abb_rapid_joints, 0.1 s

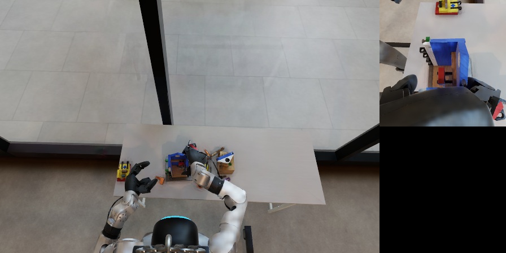R joints -66 -35 62 -1 43 65 -23, 345 -14 126, -9 61 -79, 100 7 -6, 75, tips -23 41 131, -28 126 125, -51 43 53. L joints 3 38 -5 -35 -77 26 44, 283 114 220, 54 -78 32, 83 44 -33, 79, tips 22 31 128, 23 118 127, 47 33 51. Camera 31 -30 1110, 45 -1 -89, 0 -100 2
T_ROB_R: MoveAbsJ [-66.1,-35.1,62.2,-1.2,43.0,64.9,-23.0], vmax, fine, tool0;
T_ROB_R: g_MoveTo 75.1;
T_ROB_R: Set_thumb [-23.4,40.6,130.8];
T_ROB_R: Set_index [-28.0,125.7,125.2];
T_ROB_R: Set_middle [-50.7,42.7,53.2];
T_ROB_L: MoveAbsJ [2.6,38.1,-4.8,-35.0,-77.1,25.8,43.9], vmax, fine, tool0;
T_ROB_L: g_MoveTo 78.9;
T_ROB_L: Set_thumb [22.4,31.2,127.8];
T_ROB_L: Set_index [22.5,118.0,127.0];
T_ROB_L: Set_middle [47.2,33.2,50.7];

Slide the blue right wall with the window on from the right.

T_ROB_R: MoveAbsJ [-67.0,-35.9,61.9,-1.3,43.2,66.2,-23.0], vmax, fine, tool0;
T_ROB_R: g_MoveTo 82.0;
T_ROB_R: Set_thumb [-23.5,40.1,130.7];
T_ROB_R: Set_index [-28.0,125.8,125.2];
T_ROB_L: g_MoveTo 83.8;
T_ROB_L: Set_thumb [22.4,31.7,127.9];
T_ROB_L: Set_index [22.4,117.7,127.0];
